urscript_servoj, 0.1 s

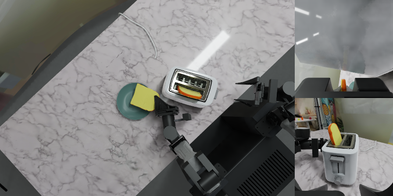R joints -14 29 14 1 -52 -11, 235 -148 143, 77 63 -14, 63 -77 0, 68. L joints -6 113 36 69 31 79, 465 125 81, 79 -60 -12, -26 -14 -96, 8. Camera 433 193 1320, 5 -3 -100, -70 -72 -1
servoj([-0.2391, 0.5032, 0.2376, 0.0257, -0.9148, -0.1879]) # right
rq_move(21) # right
servoj([-0.1056, 1.9719, 0.6199, 1.2051, 0.5363, 1.3771]) # left
rq_move(226) # left

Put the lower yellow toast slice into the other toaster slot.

servoj([-0.1540, 1.6554, 0.5967, 1.0145, 0.3367, 1.1575]) # left
rq_move(255) # left
